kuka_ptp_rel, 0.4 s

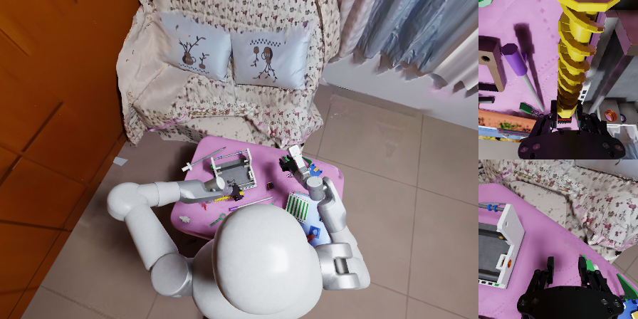R joints -6 32 -7 -125 31 59 -3, 451 -199 217, 76 26 -60, 36 -93 5, 33. L joints -82 33 123 -100 110 -29 6, 340 24 66, 5 -45 -89, 98 19 -4, 24. Camera 46 33 1262, 37 -1 -93, -7 -100 -2

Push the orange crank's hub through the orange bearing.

R: PTP_REL {A1 4.26, A2 8.71, A3 -6.00, A4 1.04, A5 1.65, A6 -1.52, A7 6.97}
R: GRIP(32.6)
L: PTP_REL {A1 -3.30, A2 -8.56, A3 -1.67, A4 11.98, A5 -1.76, A6 -5.15, A7 8.56}
L: GRIP(0.0)
